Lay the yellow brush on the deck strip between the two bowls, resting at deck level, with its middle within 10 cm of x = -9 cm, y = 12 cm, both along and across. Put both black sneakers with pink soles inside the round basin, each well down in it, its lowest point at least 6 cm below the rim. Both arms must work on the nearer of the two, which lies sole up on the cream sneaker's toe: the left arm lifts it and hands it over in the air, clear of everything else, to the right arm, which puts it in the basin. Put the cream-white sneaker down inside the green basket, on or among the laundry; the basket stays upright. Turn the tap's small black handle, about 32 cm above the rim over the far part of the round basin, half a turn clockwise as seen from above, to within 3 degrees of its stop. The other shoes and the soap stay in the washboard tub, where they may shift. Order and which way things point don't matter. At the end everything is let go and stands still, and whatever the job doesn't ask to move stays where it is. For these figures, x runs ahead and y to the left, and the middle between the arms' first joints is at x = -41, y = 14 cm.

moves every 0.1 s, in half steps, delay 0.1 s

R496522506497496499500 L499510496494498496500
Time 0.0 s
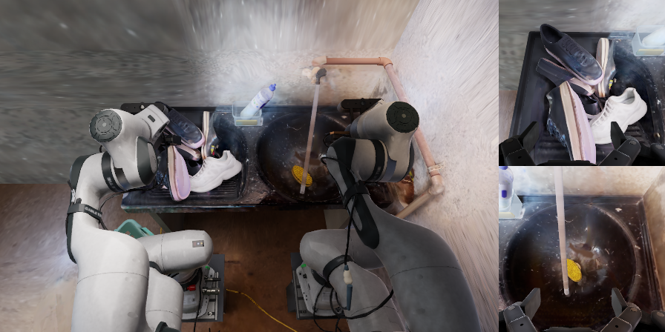C559 R576686385499588548600501502089e569639234 L426684383500586551600501499089e448639233

R493544514493492499500 L497518493489496494500
R486592529485482495500 L493540481477492486500
R479632545480472493500 L488558475466486479500
R477662557475464491500 L486568471459484473500
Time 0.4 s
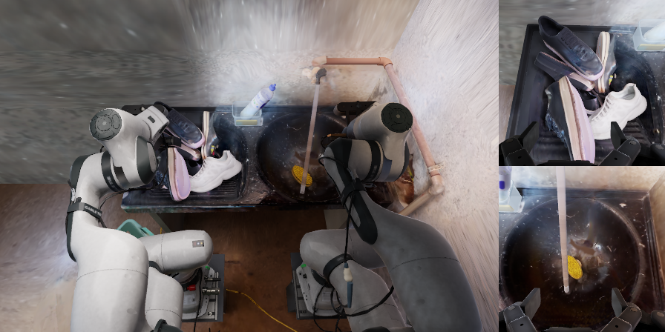C559 R574695387497590544600500507089e571634240 L425690381502590544600497501089e448637235

R478678563470462490500 L484568472454482471500
R479682567470462489500 L485566474451480470500
R482682568469462487500 L484564476451480470500
R483682571469460487500 L485564478451480468500
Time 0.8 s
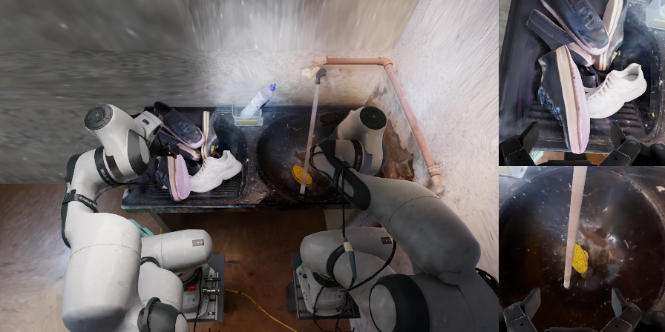C559 R569721393493595530597499525089e574620262 L423701375511596524598485511089e446629243

R487680574469460487500 L484564476451480468500
R486680579469462487500 L485562478453482469500
R485682581469462487500 L485558480455482473500
R487676581471464486500 L490542487463486478500
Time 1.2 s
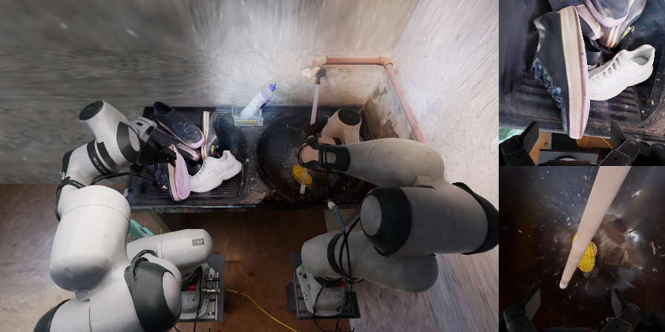C559 R565747400493599514590500543089e571612297 L421713370524597504594476524089e443621256

R489670580473466487500 L493526492472488483500
R495634569478472489500 L496508500482492488500
R498602559485478491500 L498494501490494491500
R498558544494486496500 L499488503493496494500
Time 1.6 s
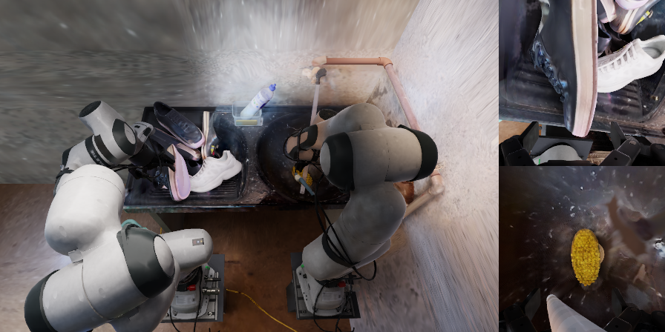C559 R563770408499600499583502556089e561617327 L420718369529595495592473530089e441616265

R497524531497492499500 L501484502496496495500
R497502520 L503484501
R497492514 L503486501
R495492509 L500490500
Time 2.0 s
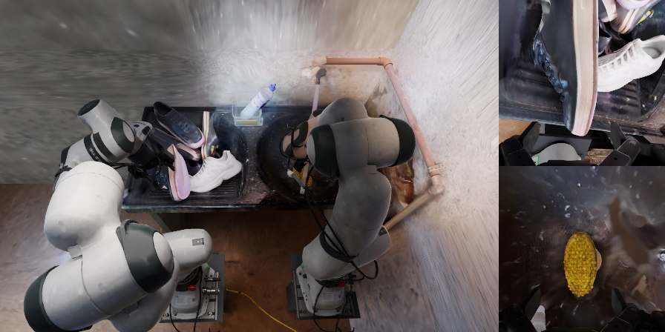C559 R564773410500600499582501558089e558620333 L420717369530595494591473531089e441616266

R496492506 L500494500
R495494504
R496494501
R497496499
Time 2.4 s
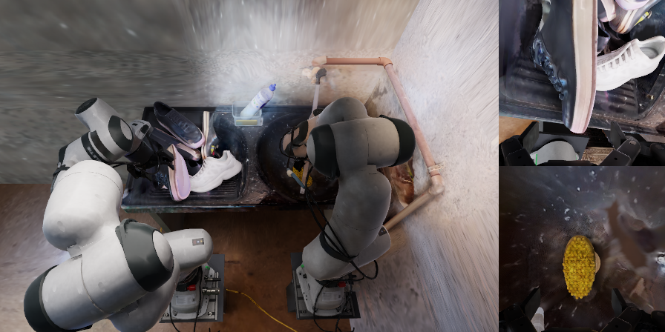C559 R563772411499600499581501559089e558620333 L420716369531595494591472532089e441615267

R499498496
R499498496
hold
hold
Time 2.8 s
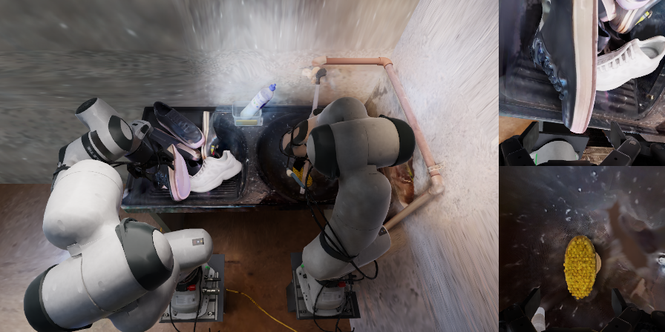C559 R563772411499600499581502559089e558620333 L420716369531595494590472532089e440615267

hold
hold
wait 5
R501520502500504500500 L505518502
R501538504500506500500 L512536502497502499500
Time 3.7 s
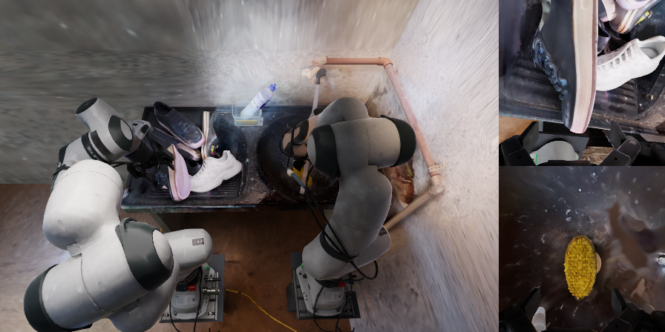C559 R563772411498600499581502558089e558621334 L420716369531595494590472532089e440615268

R502576506500506500500 L522570500
R505610507 L532602500
R508632510 L539618500
R510640513 L540622497
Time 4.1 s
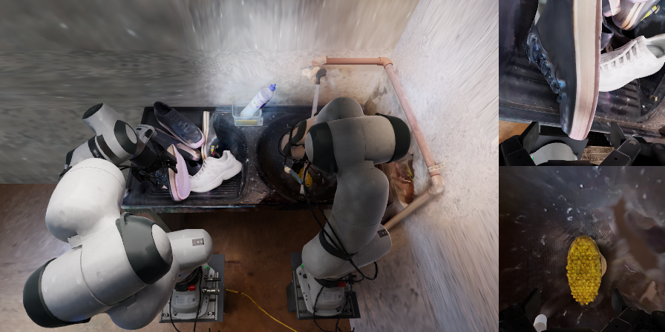C559 R562781409496600498583504556089e557624340 L424726369533594492590472534089e439614271

R509616518 L532596498503504503500
R508590520 L523572499505506502500
R506558521 L514544503505506502500
R506534521 L509524505507506501500
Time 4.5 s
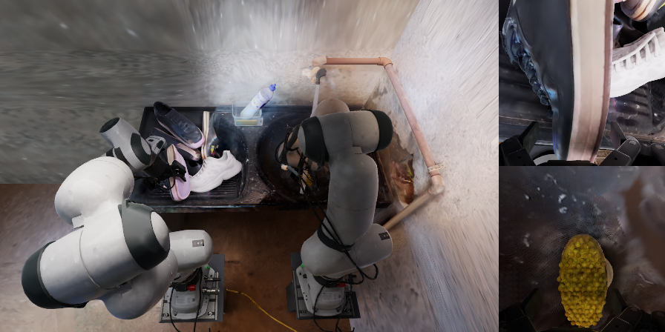C559 R562795409497600497583504556089e556632350 L427737367533594491590472534089e438613275

R506518519 L505514507507506501500
R504514516 L505512507507504501500
R505514513505502496460 L504512505505504502460
R504514511503500497460 L504512505505504502460
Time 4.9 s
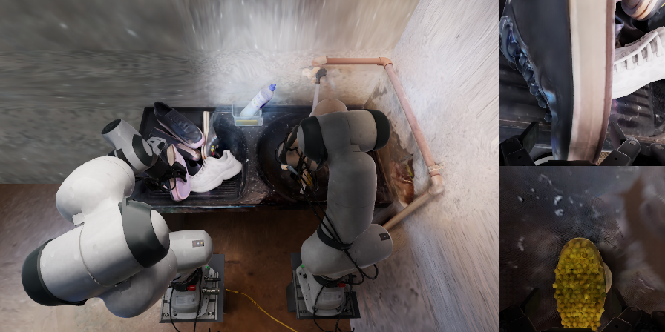C559 R562795411497600498583503556086e556633351 L427738368532594491590472534087e438613276

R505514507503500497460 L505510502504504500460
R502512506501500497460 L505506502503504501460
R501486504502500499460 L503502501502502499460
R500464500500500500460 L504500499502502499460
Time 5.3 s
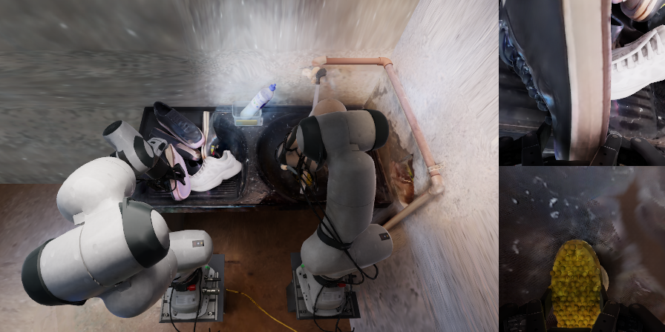C559 R563796412498600499583502556059e556633351 L427739368532595492591472532064e438613276

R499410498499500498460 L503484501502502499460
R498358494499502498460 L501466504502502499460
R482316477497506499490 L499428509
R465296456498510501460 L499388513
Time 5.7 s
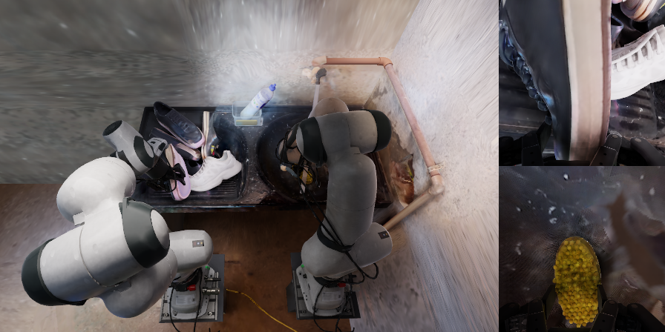C559 R563785415500600500583500556048e556628343 L427738368532595492591472532064e438613275

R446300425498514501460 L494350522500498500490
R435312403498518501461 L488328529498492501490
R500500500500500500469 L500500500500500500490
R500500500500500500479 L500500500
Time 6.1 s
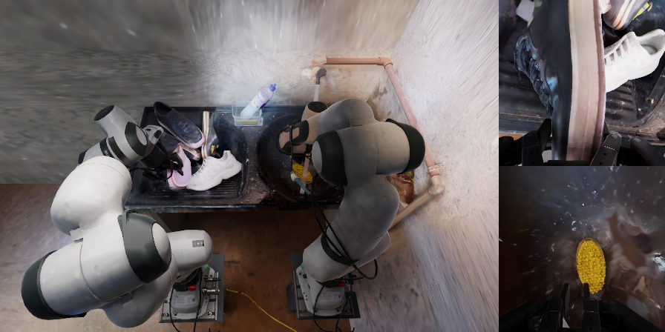C559 R554759411498600502585501552006e559617326 L428724373533594494591470531063e439614271

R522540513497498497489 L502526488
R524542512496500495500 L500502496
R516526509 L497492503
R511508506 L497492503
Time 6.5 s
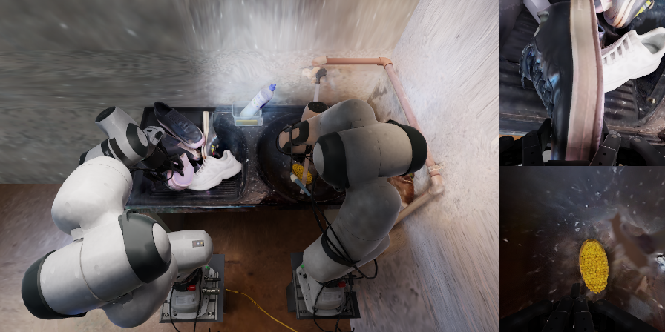C559 R556764412499600500585501553000e559617326 L428726371533594493591471531063e439614271

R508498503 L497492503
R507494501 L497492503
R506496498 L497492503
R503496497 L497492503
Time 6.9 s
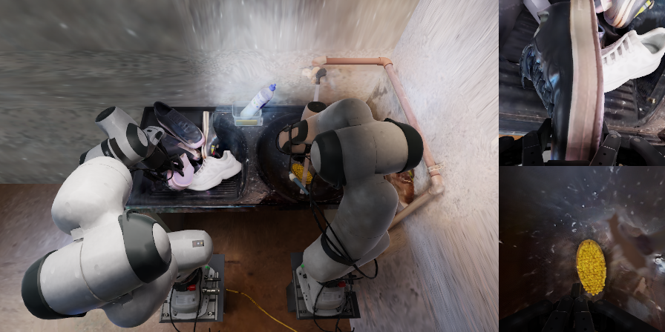C559 R557764413499600501585500552000e559617327 L428726371533594493591471531063e439614271

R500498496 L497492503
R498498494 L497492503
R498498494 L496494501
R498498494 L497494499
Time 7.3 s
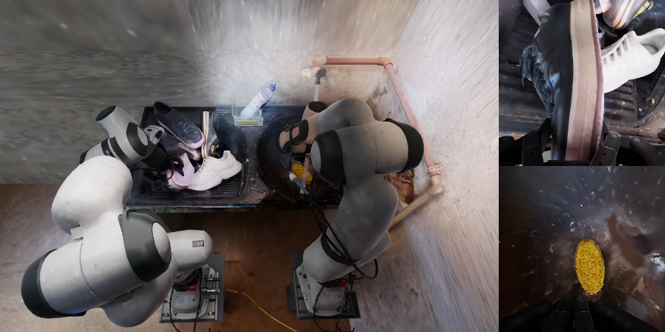C559 R558764413499600501585500552000e559617327 L429726372533594493591471530063e439614271

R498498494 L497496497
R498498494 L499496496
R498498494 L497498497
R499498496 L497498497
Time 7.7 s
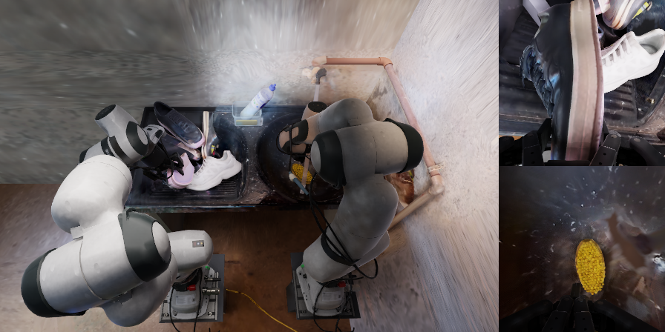C559 R557764413499600500585500553000e559617327 L429725372533594493591471530063e439614272

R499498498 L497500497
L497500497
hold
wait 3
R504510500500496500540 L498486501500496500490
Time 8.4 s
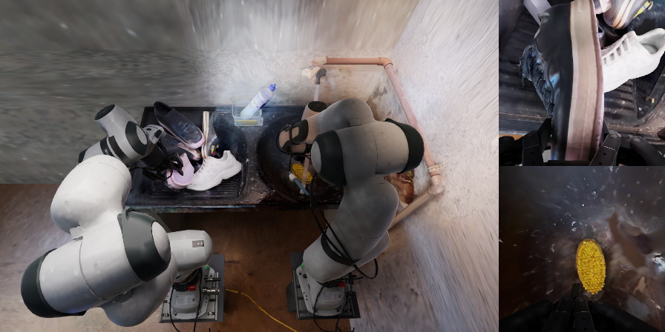C559 R557764413499600500585501552000e559617327 L428725372533594492591471530063e439614271

R509520501500492500540 L494472502
R519544505500486500540 L490438506499494503490
R529566512502480499540 L485412510499492503490
R535590518503478497540 L480378525497482503490
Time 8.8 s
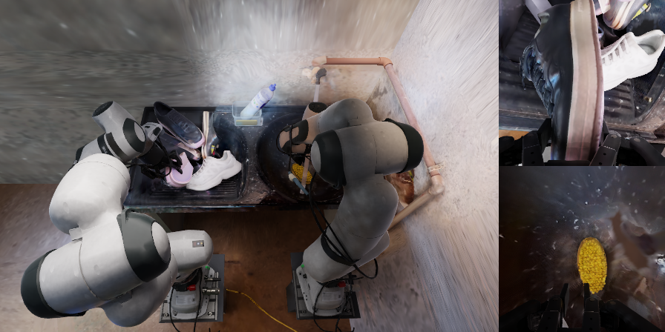C559 R558766412498600499582502557032e558618329 L427720372533594491590471532063e439614271

R535608523503480497540 L478356541495476504490
R523624521501486497540 L476342557489464504490
R513632523502490499538 L474338569485456506490
R506632526502494499529 L477360576473436498490
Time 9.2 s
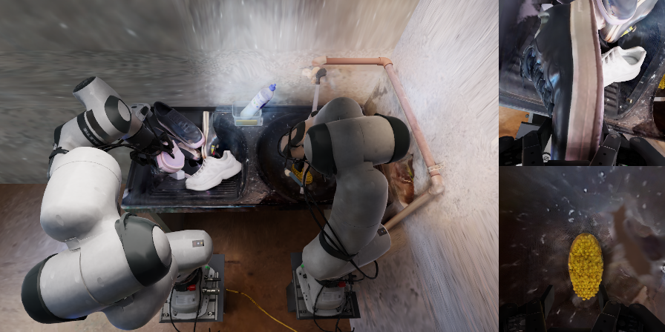C559 R563781412499600500577501564074e556625341 L423694379533594494582475551063e439614273

R502628525502496499520 L481388581463418489490
R501606523502498499510 L489426580457406479490
R499584524 L490454577453400474490
R498556522 L493468574452398472490
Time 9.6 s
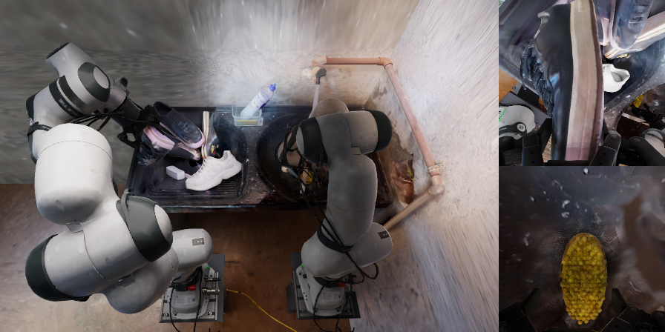C559 R563795412501600499576500565089e555632350 L421681387543590493548484586063e438612282

R497534520 L493470569452396472490
R497522519 L495466567453394469490
R496516517 L494462565453394469490
R497516514503500503460 L495468562446402461490
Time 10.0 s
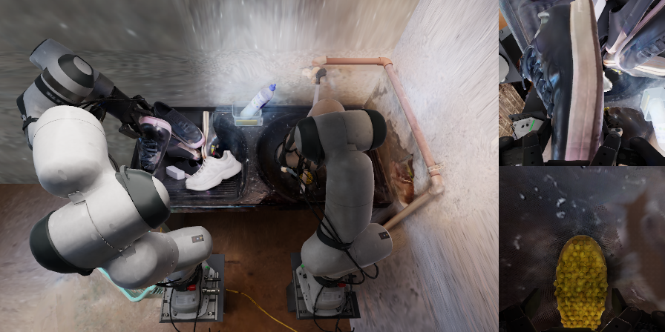C559 R563796413501600499576500565089e555634352 L419678394556583498501501600063e436611291

R496518512503500503460 L495476562440410453490
R500518511503500501460 L494492565435422440490
R501514508502500499460 L490506571431430431490
R500510504500500500460 L487514574429436425490
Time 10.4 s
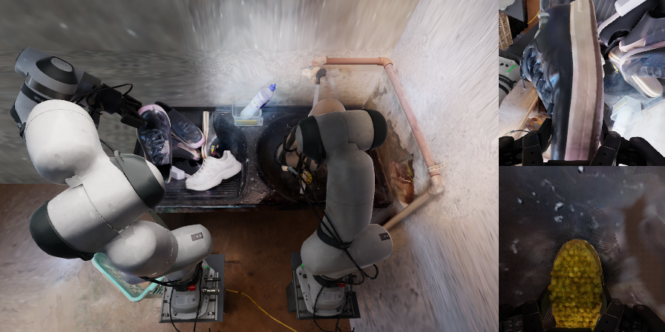C559 R563797415500600501576500565060e556635353 L419674400575566503465536587063e432612300

R497510499500500500460 L485518575428440423490
R499508498500500500460 L483516576429440421490
R499508496500500500460 L483512571429440421490
R499508496 L483506565433442424490
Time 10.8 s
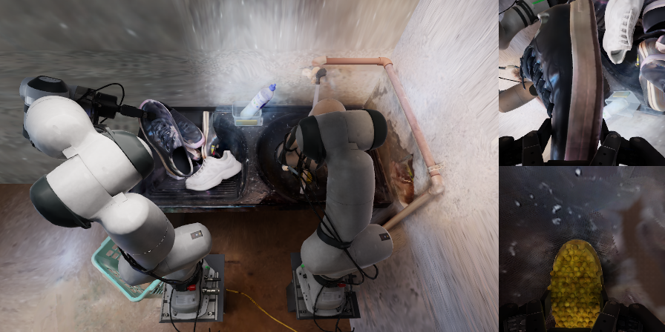C559 R563797415499600501576500565060e556635354 L418677409593536511464576555062e424615314

R499508496 L485504558436446427490
R499508496 L491500542450456440490
R500508496 L495498530462466453490
R500508496 L498494516477478468490
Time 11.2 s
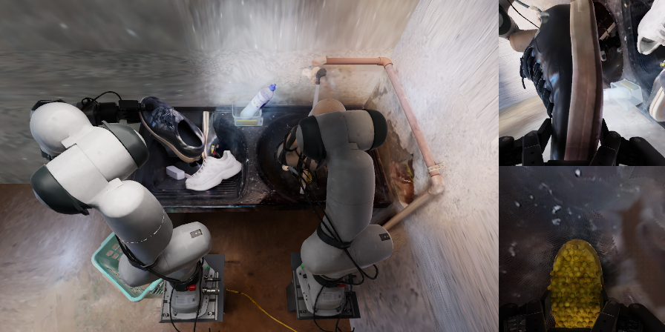C559 R563797415499600501576500565060e556635354 L416679416596514525480595526062e420618320

R500508496 L499492509487484477490
R500508496 L499492507491488484490
R500508496 L500492504495490487490
R500508496 L500492504496490489490
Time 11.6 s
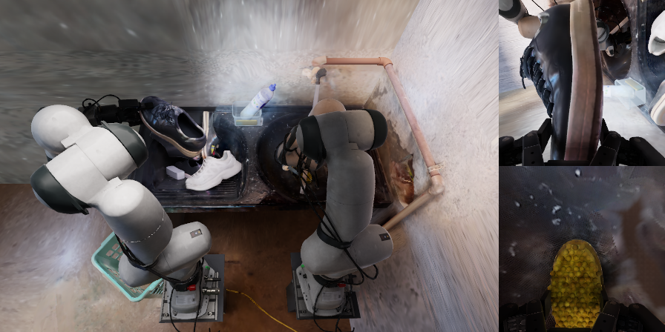C559 R563797415499600501576500565060e556635354 L416679417596510527484596521062e419618321

R500508496 L500492504496492489490
R500508496 L499494503496492491490
R500508496 L500496500498496494490
R500508496 L502496499
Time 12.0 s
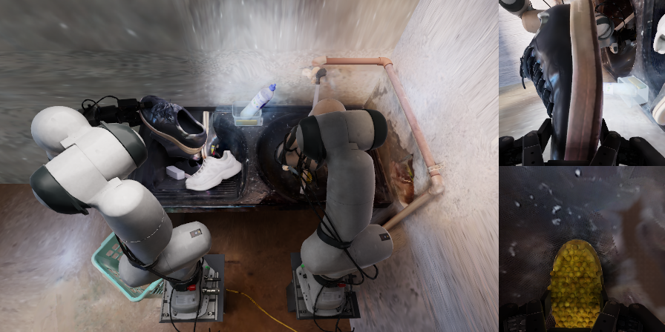C559 R563797415499600501576500565060e556635354 L415679417595507531487597518062e419618320

R500508496 L504496499
R500508496 L504496500
R500508496 L504496500
R500508496
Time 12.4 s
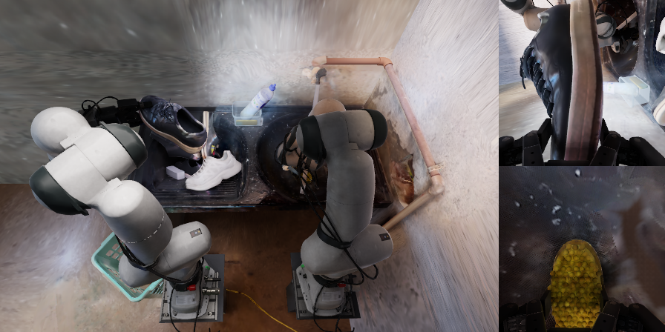C559 R563797415499600501576500565060e556635354 L416678417595506531488598518062e419618320

R500508496
R500508496
R500508496
R500508496
R500490496
R499472496
R499430496
R499386496
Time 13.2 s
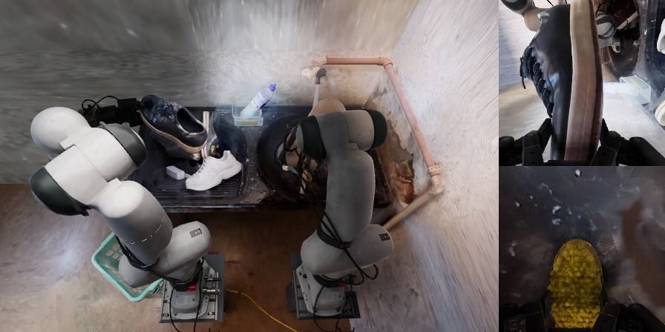C559 R563796415499600501576500565060e556633351 L416678417595506531488598519062e420618320

R490342485497504499490
R479312470497508499490
R458300439496514500490
R443302411496520501490
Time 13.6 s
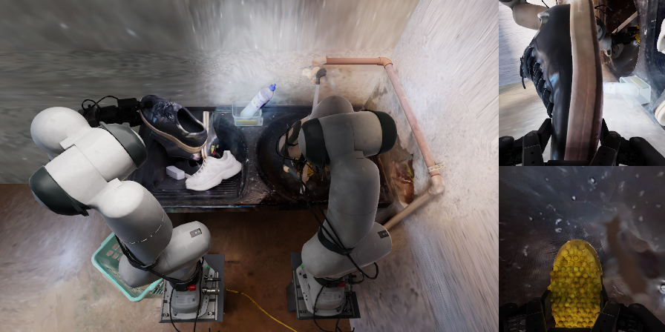C559 R561777418500600501577499564060e557625339 L416678417595506531488598519062e420618320

R430308390496526501490
R425314379498528501490
R419324373498530501490
R416332372500532500490
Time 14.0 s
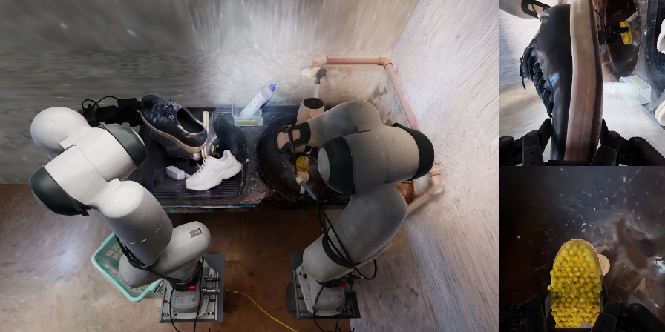C559 R549752408500600500584500555060e563614316 L416678417595506531488598519062e420618320

R398360371500532500490
R386386371499532498490
R372430375500532496490
R363462380500530496490
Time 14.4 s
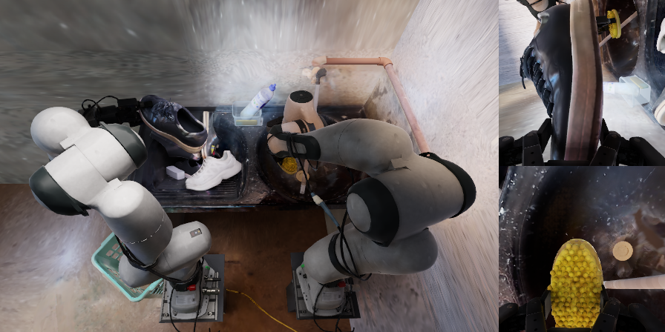C559 R531734393499600500591501542060e569611296 L416678417595506531488597518062e420618320

R363494389499530496490
R366512397497528497490
R409536424497524497490
R446554451499518498490
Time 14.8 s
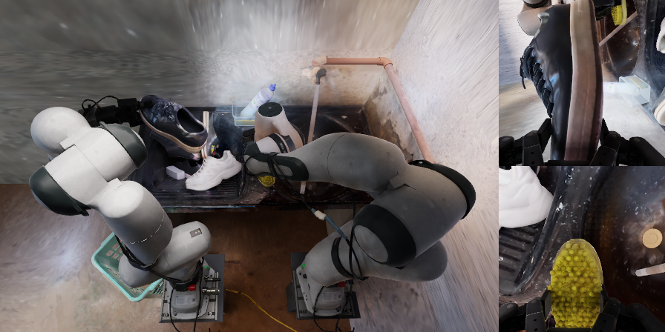C559 R508734378500600500595500533060e568611292 L416678417595506531488597518062e420618320

R481562475499514498490
R499562487499510498490
R505546491500508500490
R505532491500508500490
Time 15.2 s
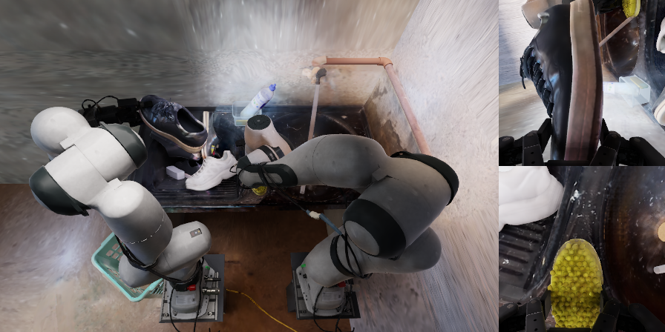C559 R506744376500600499595500530060e564611296 L416678417595506531488597518062e420618320

R505514491500506500490
R505502491500506500490
R506500489500506500490
R506500489500506500490
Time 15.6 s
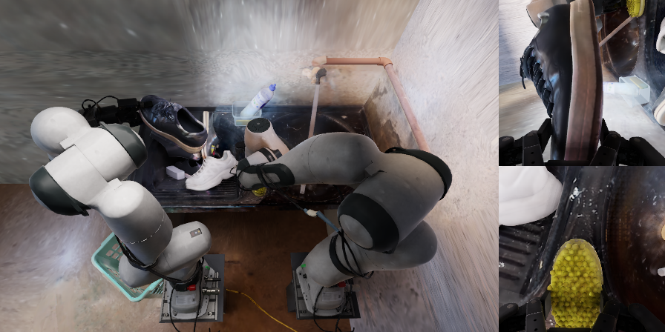C559 R505745377500600499596500529060e563611298 L416678417595506531487598518062e420618320

R506502489499506498530
R508502488499506498530
R508502488499504498530
R505500491500504500522
